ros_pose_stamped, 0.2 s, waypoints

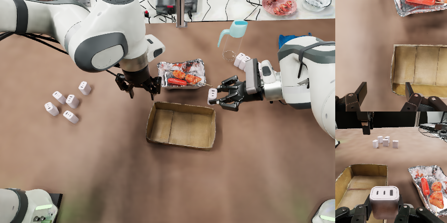R 403 -121 146, 12 87 -47, 99 -13 0, 44. L 367 132 206, -3 2 -100, -9 -100 -2, 69. Camera 7 0 782, 46 7 -89, 4 -100 -5
right_pose: {position: {x: 0.4029, y: -0.1208, z: 0.1457}, orientation: {x: -0.647, y: -0.564, z: -0.386, w: 0.338}}
right_gripper: {position: 0.0438}
left_pose: {position: {x: 0.3668, y: 0.1317, z: 0.2056}, orientation: {x: -0.999, y: 0.044, z: 0.017, w: 0.010}}
left_gripper: {position: 0.0688}

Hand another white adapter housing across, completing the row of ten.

right_pose: {position: {x: 0.4074, y: -0.2033, z: 0.1431}, orientation: {x: -0.662, y: -0.530, z: -0.414, w: 0.330}}
right_gripper: {position: 0.0042}
left_pose: {position: {x: 0.3660, y: 0.2082, z: 0.1984}, orientation: {x: -0.995, y: 0.096, z: 0.002, w: 0.000}}
left_gripper: {position: 0.0685}
